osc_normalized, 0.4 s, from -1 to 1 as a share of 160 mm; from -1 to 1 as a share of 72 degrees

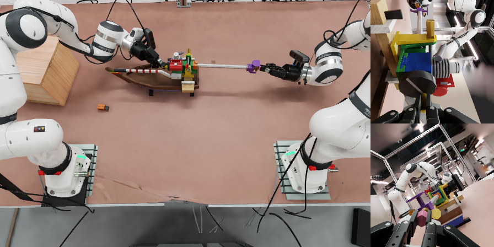R 392 -358 160, 6 98 20, 83 7 -56, 18. L 407 97 172, -63 -78 4, 2 4 100, 12. Camera -225 8 1027, 37 -1 -93, -2 -100 0

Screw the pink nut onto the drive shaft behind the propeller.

[-0.007, 0.000, 0.008, 0.000, 0.000, -0.006, 0.99, 0.000, 0.000, 0.000, 0.000, 0.000, 0.000, 1.00]
